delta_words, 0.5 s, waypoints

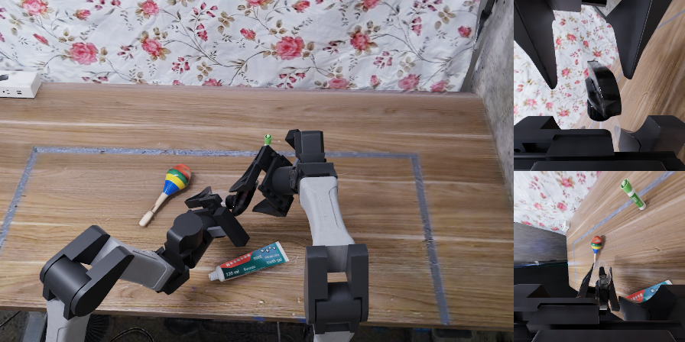R -26 981 727, -66 61 44, 63 76 -12, 74. L -102 1060 785, 43 9 90, 51 79 -33, 56. Camera 1166, 0 77 64, 100 0 0

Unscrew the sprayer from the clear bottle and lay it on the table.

R left 9 down 19 near 2 tipnear 4 cw 1 tipleft 2 close 14 L up 3 tipaway 0 close 40
